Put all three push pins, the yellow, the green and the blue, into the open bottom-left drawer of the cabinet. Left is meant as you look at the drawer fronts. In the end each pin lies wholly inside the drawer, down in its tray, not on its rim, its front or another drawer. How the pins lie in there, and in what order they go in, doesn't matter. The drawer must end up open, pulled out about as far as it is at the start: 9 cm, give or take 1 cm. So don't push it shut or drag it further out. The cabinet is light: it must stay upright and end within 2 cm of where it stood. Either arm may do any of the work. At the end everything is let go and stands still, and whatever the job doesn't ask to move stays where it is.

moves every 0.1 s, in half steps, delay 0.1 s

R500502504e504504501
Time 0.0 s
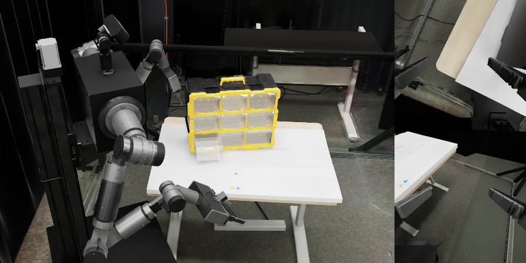C534 R537791547573561529538499407092e427770487 L479791740527596512540500408093e423775725

R499512519504498506500e517512507
R500522539509496510500e533524515
R500528558512494513500e549534522
R500530575510492517500e569542532
R499530588509490521500e588546539
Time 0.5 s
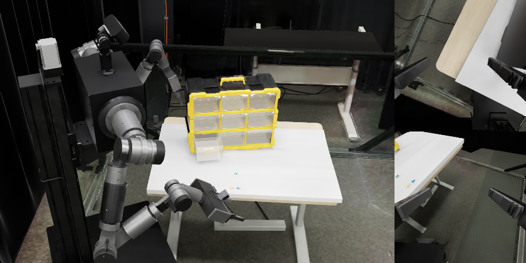C534 R537796557567565535541507409092e435775491 L479791740527596512540500408093e423775725

R499528594509488521500e595542542
R497526600504486521500e604534546
R496520595498484521500e615526553
R498514585494484519500e619516552
R502510570490486515500e618504550
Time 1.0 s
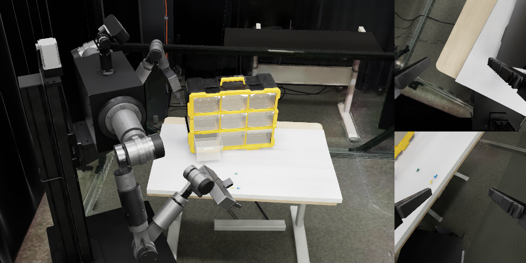C534 R536802579550574544547519414092e459784502 L479791740527596512540500408093e423775725

R504506553485486511500e614492548
R510502539479488509500e614482550
R517496522476492506500e604474546
R522492511477496504500e596468541
R522490498478500502500e580466532
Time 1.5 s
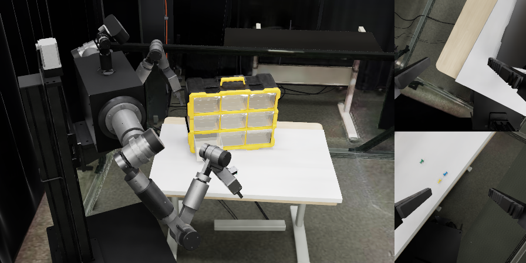C534 R538804593536586537555512417092e488782515 L479791740527596512540500408093e423775725

R522488494480500501500e565468526
R517490494486500498500e545476518
R512494492492502499500e526486510
R504500495e508494501
hold
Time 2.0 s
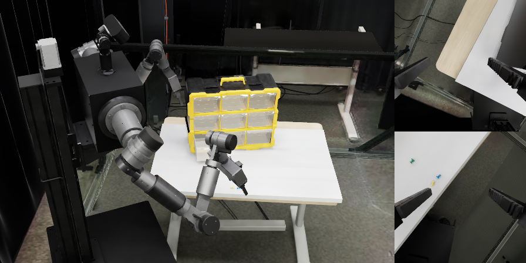C534 R542801593536590524555501416092e503775522 L479791740527596512540500408093e423775725

R501502498
R501502498
R500504496
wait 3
R503502503499502502500e504498506
R508506512500510506500e507496520
R514512523501518513500e508494538
R514516536501524520500e511490554
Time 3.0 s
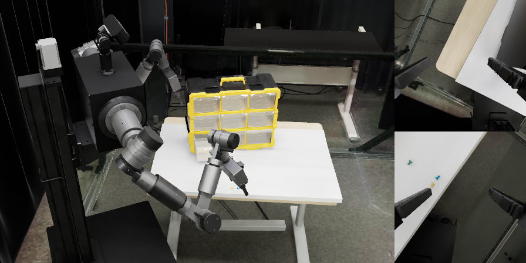C534 R543802594533592522550502413092e504774525 L479791740527596512540500408093e423775725

R511520543499528523500e513484565
R506522550498532525500e513480574
R498522549496532526500e511476575
R487520549491530527500e508472577
R480520544490528526500e505470573
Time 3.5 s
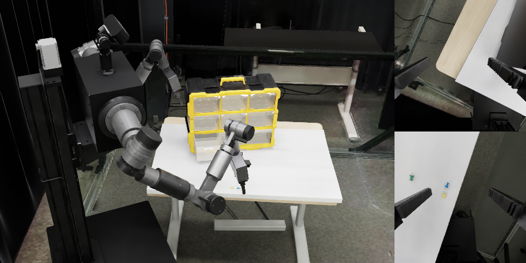C534 R544809606516598512522508403092e507769543 L479791740527596512540500408093e423775725

R475516540489524522500e502470565
R473514530489518517500e500474554
R478506522489512511500e499480540
R487504512493508506500e499488523
R496502505e499496508
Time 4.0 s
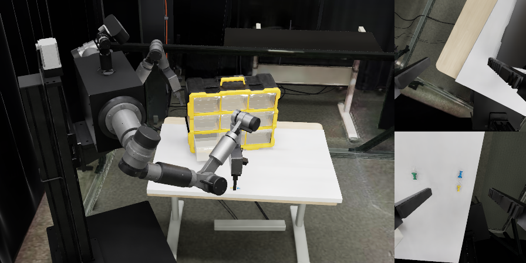C534 R539812614501600501503501400092e508763557 L479791740527596512540500408093e423775725

hold
hold
hold
hold
R500508500500502500460
R500516500500504500460
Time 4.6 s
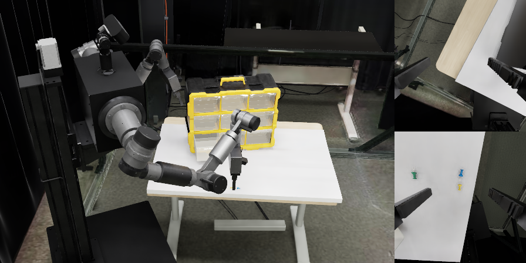C534 R538813614500600500501500400087e508762558 L479791740527596512540500408093e423775725

R501516503500504500460
R499516502500506500460
R499518502500506500467
R500518500500504500480
R500518500500504500492
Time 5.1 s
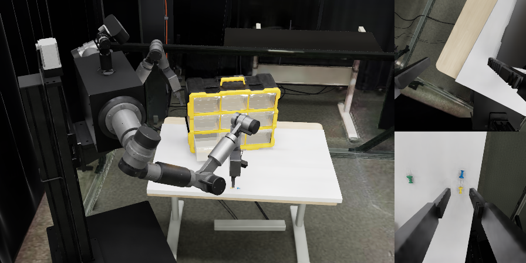C534 R539817615500600501497501400028e506764558 L479791740527596512540500408093e423775725

R500518500500504500500
R500510500
R500510500
R500512500
R500510500e488506504
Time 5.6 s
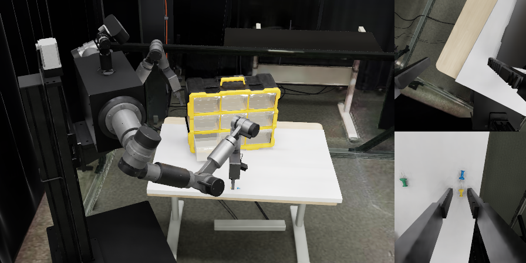C534 R539820615500600501494501400023e505765558 L479791740527596512540500408093e423775725

R500506500e490506504
R500506500
R500504500500502500476
R500502500500500500476
R500500500500500500486
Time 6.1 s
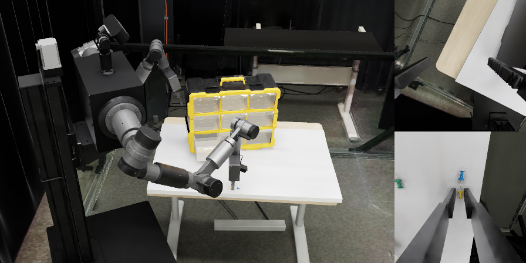C534 R539822615500600500494500400010e504765558 L479791740527596512540500408093e423775725

R498500499500500500493
R500500500500500500493
R500500500500500500493
R500492500
R500484500
R500484500
R500486500
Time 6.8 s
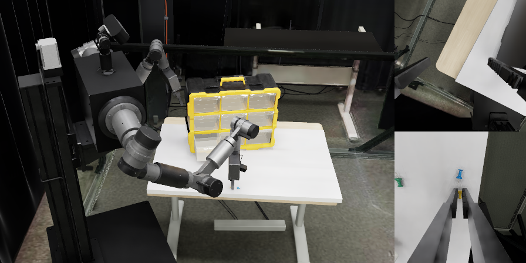C534 R538821614500600500494500400007e504765558 L479791740527596512540500408093e423775725

R500486500
R500486500
R500492500
hold
hold
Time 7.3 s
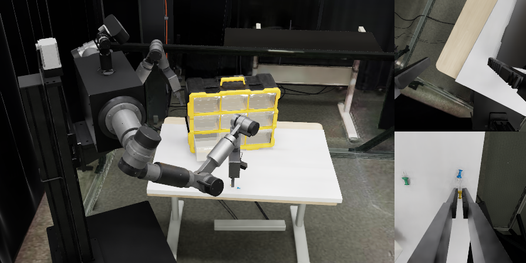C534 R538818614500600500494500400007e505764559 L479791740527596512540500408093e423775725

hold
R500496506501496498493e499498502
R497486518501484496493e499496508
R493474534503470493493e500492517
R487464549503458486493e497488523
R482456562502446484493e498484527
R474448569504436480493e495480533
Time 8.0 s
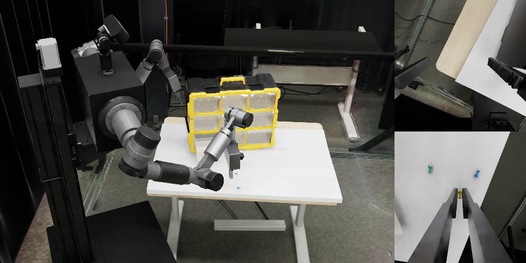C534 R536811623507600503521502402007e504762563 L479791740527596512540500408093e423775725

R469440576503430477493e495480535
R463438576499426476493e493476538
R458438573498424473493e491476537
R452438571497426471493e490476535
R451444562494432472493e491476533
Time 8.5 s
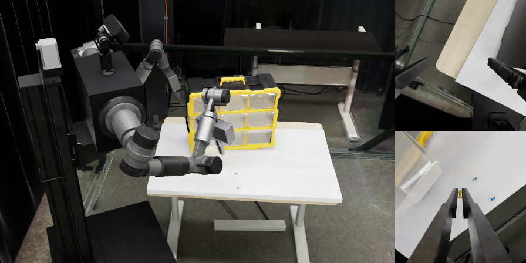C534 R528797641522597513573492433007e503757571 L479791740527596512540500408093e423775725

R452448556493436474493e490476530
R456456545493444475493e490480524
R462466536494454478493e492484520
R470476527495466485493e494490515
R483486515497482492493e497494507
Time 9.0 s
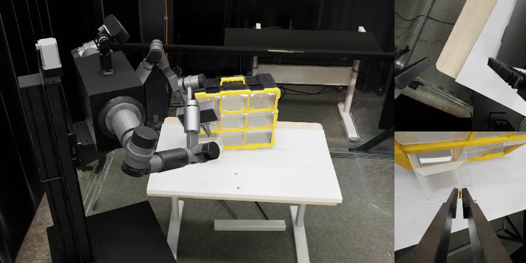C534 R516784654535591524593468483007e501751579 L479791740527596512540500408093e423775725

R494494504500494496493e499498502
hold
hold
hold
hold
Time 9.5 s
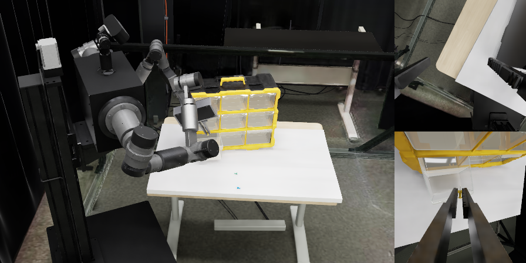C534 R513782657537589526593464492007e500751580 L479791740527596512540500408093e423775725

R505516509e498504499
R516556526501500503493e491516494
R526598538e483528489
R533622537e479532487
R529618525e481528488
R520580510498500499493e486518492
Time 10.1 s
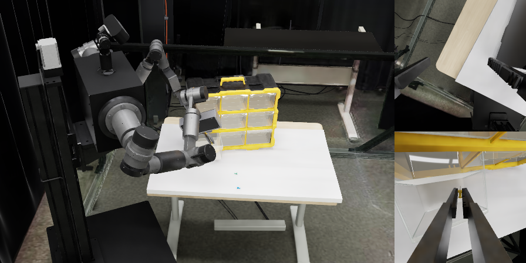C534 R518800664536589527593465492007e497755578 L479791740527596512540500408093e423775725

R507532503e494506500
R500506500
hold
hold
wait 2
R500498500500500500514
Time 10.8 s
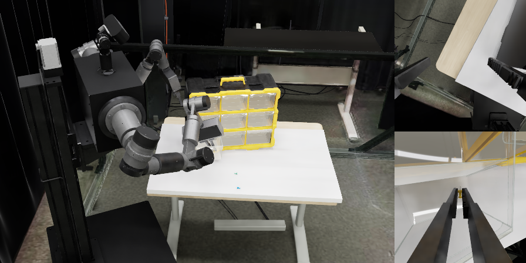C534 R521811665536590526593465492007e495758577 L479791740527596512540500408093e423775725

R500498500500500500513
R498498499500500500508
Re491504501
Re491504501
hold
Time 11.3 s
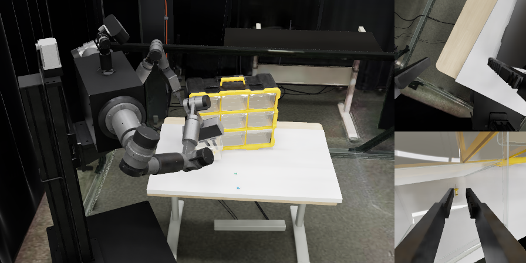C534 R522810665537589526593464492019e495758577 L479791740527596512540500408093e423775725

R497486497e504498501
R491450486e511492500
R484412470e522484498
R481398456e529480499
R484408453e527480498
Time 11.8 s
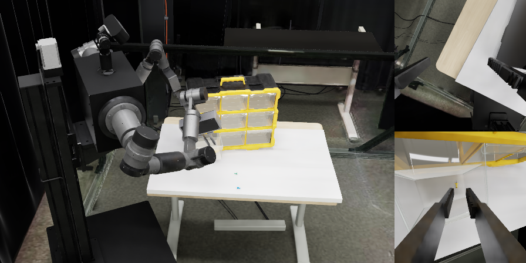C534 R518798660536590526593465493019e497756577 L479791740527596512540500408093e423775725

R492442467e515488500
R496478488e504496500
R499494497
R500498500
hold
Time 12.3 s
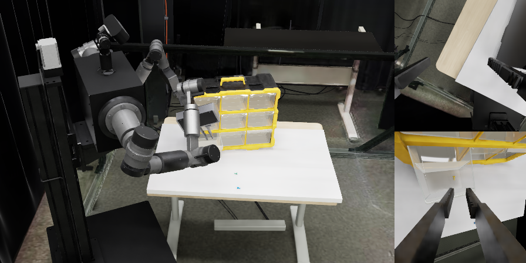C534 R516787655536589526593465493019e501753577 L479791740527596512540500408093e423775725

hold
R505502498502504501500e498502499
R514506493502514505500e501504496
R524512484504528510500e502504494
R534518475507538516500e504508489
R542526465507548520500e507510483
R548532457508560523500e509510482
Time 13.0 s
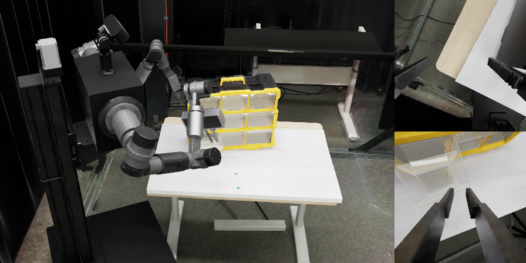C534 R522790651534592522591474469019e502754575 L479791740527596512540500408093e423775725

R551534449507566525500e508512480
R552540441507570526500e510514476
R546542439507572525500e510514474
R544546434506574524500e509514473
R539546434503574525500e508512475
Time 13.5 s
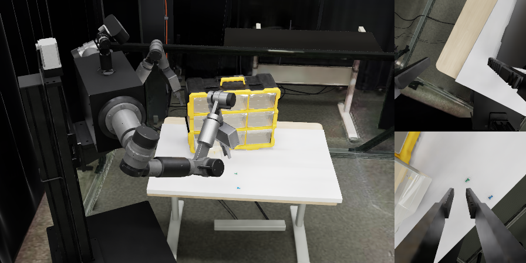C534 R535800636522597511556497417019e505758569 L479791740527596512540500408093e423775725

R533544434502570522500e509510478
R527540438501566520500e507510477
R522540440499562519500e506508479
R517534447498554516500e506506481
R511526457497542512500e504506484
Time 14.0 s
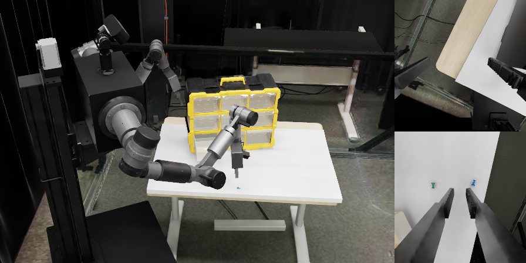C534 R543811620506600503495503400019e507760563 L479791740527596512540500408093e423775725

R506520468496530509500e502504490
R504512480498518506500e502502494
R500504494499506502500e501502496
hold
hold
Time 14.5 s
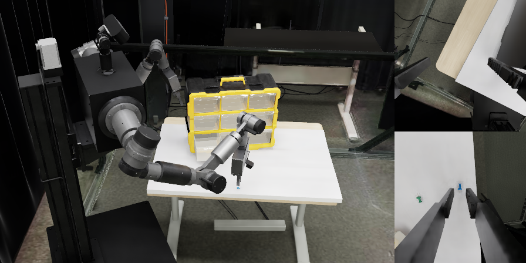C534 R544815614500600500475501403019e507761560 L479791740527596512540500408093e423775725

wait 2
R500510500
R500518500500502500500
R500512500
R500510500
R500514500500502500500
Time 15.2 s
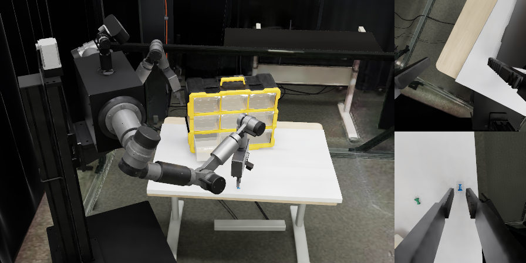C534 R544817614500600501475501403019e507762560 L479791740527596512540500408093e423775725

R498514499
R500512500
R500512500
R500510500
R500508500
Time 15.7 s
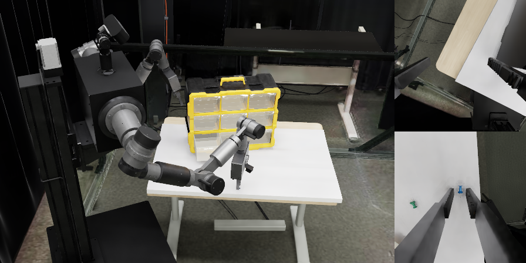C534 R544820614500600501474501404019e506763560 L479791740527596512540500408093e423775725

R500506500
R500504500500500500480
R500502500500500500480
R500500500500500500490
R500500500500500500493
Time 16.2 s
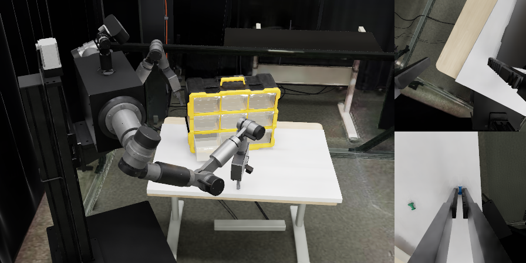C534 R544821614500600501473501404007e506763560 L479791740527596512540500408093e423775725

R500500500500500500493
R500500500500500500493
R498492499
R500484500
R500484500
R500486500e494500509
R500486500e494498510
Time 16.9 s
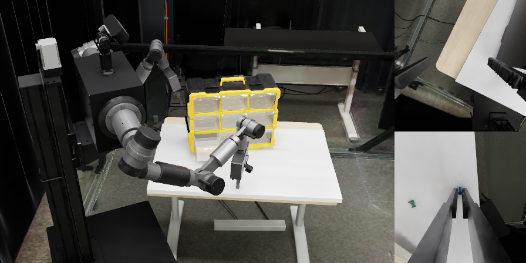C534 R544819613500600500473500404007e506763560 L479791740527596512540500408093e423775725

R500486500
R500492500
hold
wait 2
R500496504500496500493e499500502
R496490516501486496493e500498506
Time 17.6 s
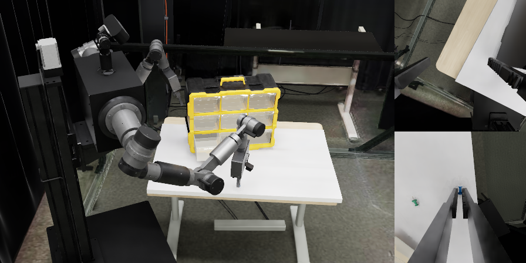C534 R544817613500600500474500404007e505762561 L479791740527596512540500408093e423775725

R493480529503474493493e496496509
R487472542502460490493e495492517
R481464553503450486493e496490522
R475458561502442484493e492488525
R469452567499434480493e493484529
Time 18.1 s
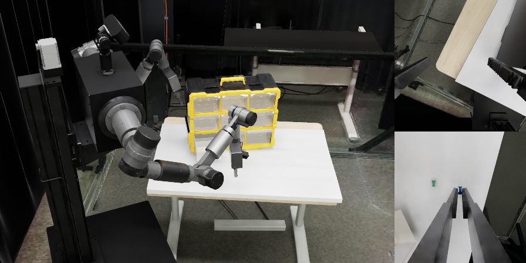C534 R542811622507600503503503400007e505761564 L479791740527596512540500408093e423775725

R463448571500430478493e492484531
R456446573498426478493e490484530
R449448572495424474493e489482532
R445450566495426474493e488482530
R444452559493430475493e489484528
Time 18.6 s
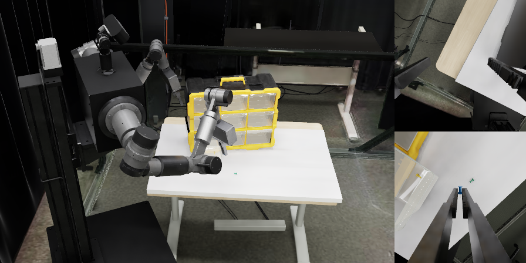C534 R531798641523597512565494425007e502757572 L479791740527596512540500408093e423775725

R445458551491434475493e488484525
R447464546493440475493e489486522
R453468537493448480493e491488518
R460474529492458482493e491488516
R470482520494470487493e493492512
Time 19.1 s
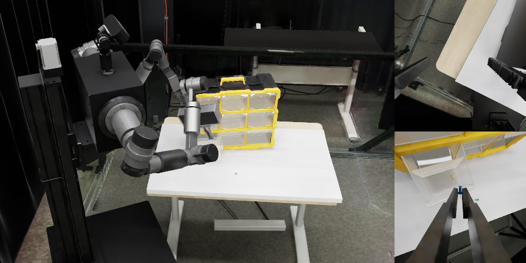C534 R516786655535591523593470480007e499752579 L479791740527596512540500408093e423775725

R483492510497482492493e496496505
R492498503499494497493e499498502
hold
hold
hold
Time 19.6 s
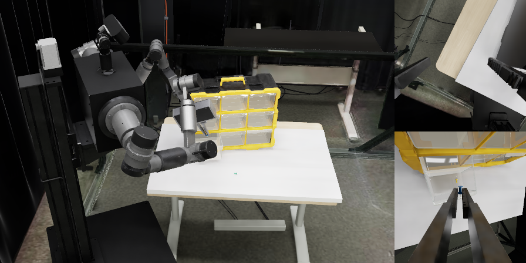C534 R512784657537589526593464491007e498752580 L479791740527596512540500408093e423775725

hold
R503514508e498504499
R514550523e491514494
R525590534e486526488
R528612533e483532484
R525608523e484528485
R517574511e489520489
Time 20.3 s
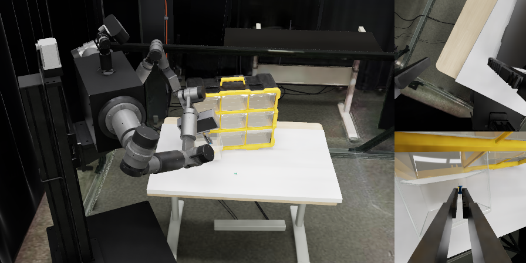C534 R516800664537589526593464491007e496755579 L479791740527596512540500408093e423775725

R507530503e495510496
R500506500
hold
hold
hold
R500498500500500500514
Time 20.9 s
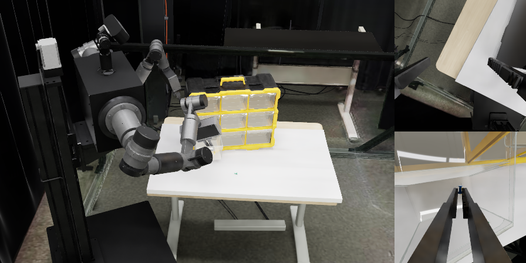C534 R519810665537589526593464492007e494758578 L479791740527596512540500408093e423775725

R498496499500500500513
R498498499500500500508
hold
hold
hold
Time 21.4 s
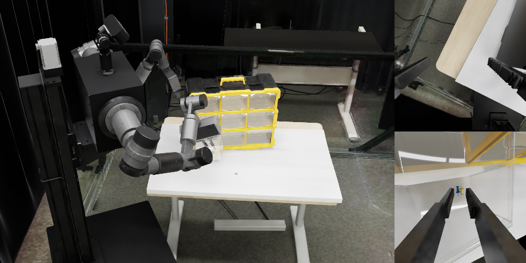C534 R519810665537589526593464492019e494758578 L479791740527596512540500408093e423775725

R499486497e504498500
R493448491e511488504
R485410479e519478507
R481386467e524472510
R480386459e522470509
R481406460e519474507
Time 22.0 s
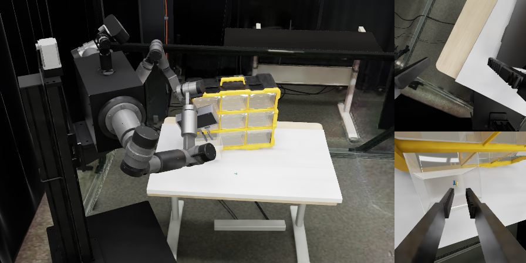C534 R515790659537590526593464492019e498754579 L479791740527596512540500408093e423775725

R490440472e513482505
R496478490e506494502
R499496497
hold
hold
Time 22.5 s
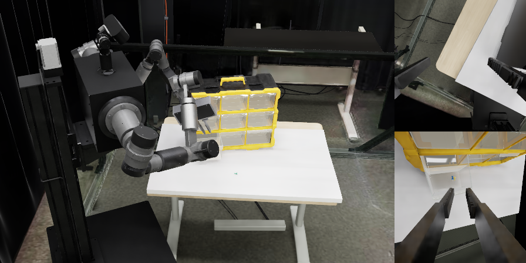C534 R513779654537589526593464492019e500750580 L479791740527596512540500408093e423775725

hold
R504502500502504501500e500500500
R512506498502512505500e503500499
R523510496504524510500e504498500
R535516494506534513500e505498498
R543522489507544516500e508496497
R548526487508552518500e510494496
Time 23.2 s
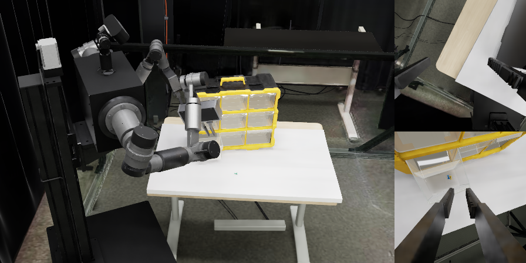C534 R519782653534592521592473470019e501750580 L479791740527596512540500408093e423775725

R554530483507558520500e512494496
R554534479507564520500e511494494
R554536474507566520500e513494494
R552540471507566520500e514494493
R546542471505566519500e512494492
